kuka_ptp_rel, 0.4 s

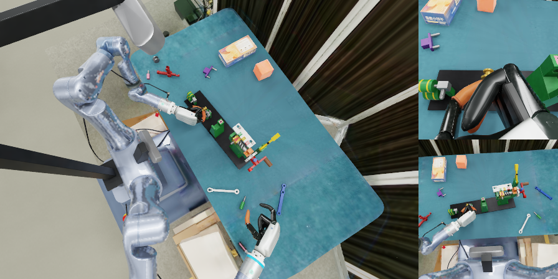R joints -28 -78 102 -91 146 50 -201, 302 -358 301, 10 100 0, 100 -10 0, 41, tips -39 90 119, -59 124 141, -43 77 79, -57 76 66, -73 78 56. L joints -38 -90 7 -93 97 67 107, 355 115 109, 76 11 -65, 15 -99 0, 7, tips 11 98 112, 34 113 138, 30 83 80, 44 81 69, 59 84 56. Camera 197 -224 1051, 12 20 -97, 87 -50 0

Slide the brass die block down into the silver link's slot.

R: GRIP(42.1)
L: PTP_REL {A1 0.39, A2 -0.97, A3 0.25, A4 0.92, A5 0.07, A6 -0.05, A7 0.54}
L: GRIP(0.0)
